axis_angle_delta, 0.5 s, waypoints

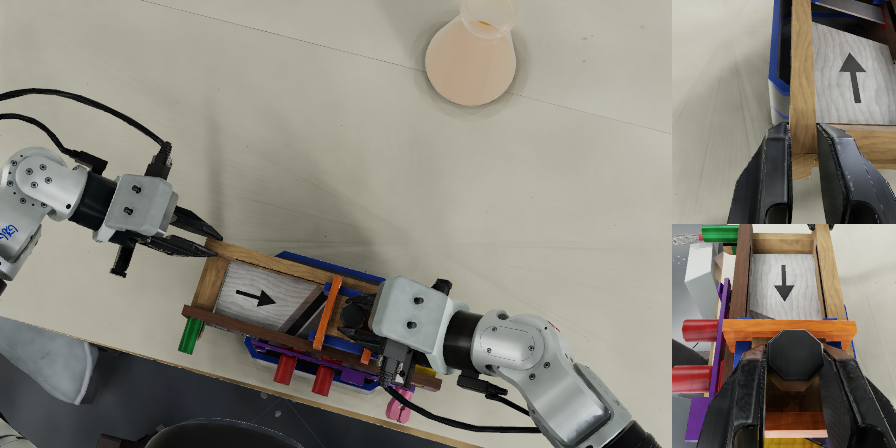R 219 -34 143, 7 86 -50, 100 -9 0, 22. L 264 118 109, -6 -87 -50, -100 7 0, 12. Camera 102 -44 918, 25 6 -97, 22 -98 0

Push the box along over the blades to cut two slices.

right position: -0.2 -3.2 0.0; rotation: -0.58 -0.24 0.78 0.2; gripper: 0.0
left position: -0.1 -0.1 -0.2; rotation: 0.25 0.83 -0.51 0.7; gripper: 0.0
